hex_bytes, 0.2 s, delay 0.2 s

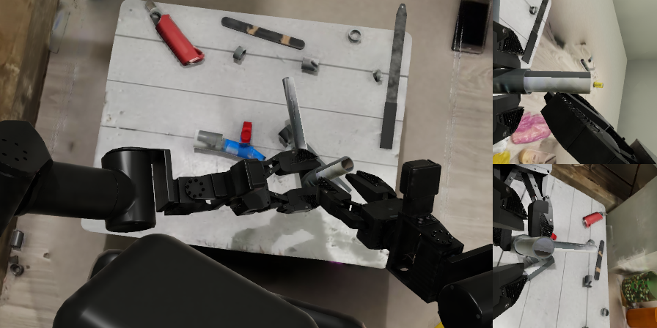R 152 1107 157, -43 69 58, 90 39 20, 41. L 122 1157 169, 89 41 19, 22 -4 -97, 30. Camera 1330, 0 99 16, 100 0 0

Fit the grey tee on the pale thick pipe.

7688A68D07F970C60D69298D6B167987F85A994FEF
